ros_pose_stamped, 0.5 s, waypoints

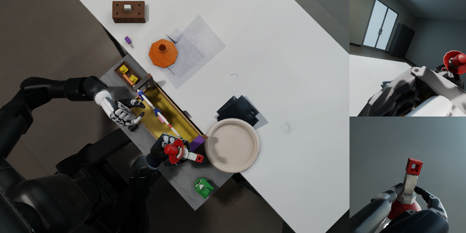R 445 -113 308, 30 -49 82, 91 40 -9, 17, tips -10 89 177, -15 129 188, -23 87 125, -40 84 125, -57 84 116. L 422 76 269, 83 -54 11, -54 -75 38, 14, tips 21 100 168, 22 142 173, 26 104 118, 46 107 114, 62 108 107. Camera 437 -63 1102, 6 8 -100, 80 -61 0
right_pose: {position: {x: 0.4453, y: -0.1134, z: 0.3081}, orientation: {x: 0.127, y: 0.275, z: -0.533, w: 0.790}}
right_gripper: {position: 0.0173}
right_thumb: {thumb_x: -0.0100, thumb_y: 0.0892, thumb_z: 0.1771}
right_index: {index_x: -0.0153, index_y: 0.1286, index_z: 0.1876}
right_middle: {middle_x: -0.0226, middle_y: 0.0869, middle_z: 0.1252}
right_ring: {ring_x: -0.0397, ring_y: 0.0839, ring_z: 0.1250}
right_little: {little_x: -0.0573, little_y: 0.0837, little_z: 0.1164}
left_pose: {position: {x: 0.4223, y: 0.0761, z: 0.2694}, orientation: {x: 0.665, y: -0.060, z: 0.658, w: 0.348}}
left_gripper: {position: 0.0145}
left_thumb: {thumb_x: 0.0211, thumb_y: 0.1000, thumb_z: 0.1685}
left_index: {index_x: 0.0224, index_y: 0.1423, index_z: 0.1731}
left_middle: {middle_x: 0.0258, middle_y: 0.1044, middle_z: 0.1181}
left_ring: {ring_x: 0.0463, ring_y: 0.1068, ring_z: 0.1138}
left_little: {little_x: 0.0617, little_y: 0.1082, little_z: 0.1073}

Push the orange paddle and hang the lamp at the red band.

right_pose: {position: {x: 0.4165, y: -0.1581, z: 0.2638}, orientation: {x: -0.098, y: 0.054, z: -0.633, w: 0.766}}
right_gripper: {position: 0.0000}
right_thumb: {thumb_x: -0.0105, thumb_y: 0.0884, thumb_z: 0.1773}
right_index: {index_x: -0.0152, index_y: 0.1280, index_z: 0.1875}
left_pose: {position: {x: 0.4169, y: 0.1611, z: 0.2000}, orientation: {x: 0.688, y: 0.229, z: 0.520, w: 0.452}}
left_gripper: {position: 0.0000}
left_thumb: {thumb_x: 0.0210, thumb_y: 0.1050, thumb_z: 0.1670}
left_index: {index_x: 0.0223, index_y: 0.1365, index_z: 0.1711}
